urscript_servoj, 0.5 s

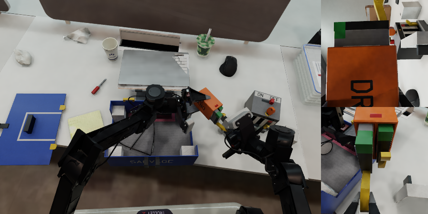R joints -8 51 42 -32 -34 -25, 278 -249 189, 70 46 -55, 54 -84 -1, 10. L joints -40 128 92 35 47 92, 381 -188 208, 5 -100 0, -1 0 -100, 68. Camera 4 8 850, 49 -5 -87, -4 -100 4
servoj([-0.1483, 0.8935, 0.7343, -0.5635, -0.5979, -0.4417]) # right
rq_move(227) # right
servoj([-0.7012, 2.2364, 1.6001, 0.6141, 0.8124, 1.5986]) # left
rq_move(58) # left

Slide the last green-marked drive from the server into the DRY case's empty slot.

servoj([-0.0808, 0.9462, 0.7394, -0.4807, -0.5426, -0.3859]) # right
rq_move(255) # right
servoj([-0.7029, 2.2364, 1.6001, 0.6141, 0.8120, 1.5986]) # left
rq_move(177) # left
